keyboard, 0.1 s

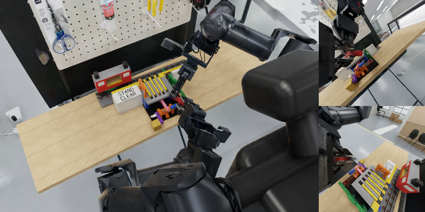R 57 823 617, -46 75 -48, 21 62 76, 12. L 85 835 579, -25 40 88, -46 75 -48, 27. Camera 1080, 0 83 56, 100 0 0

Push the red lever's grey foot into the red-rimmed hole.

R> x12 L> f1
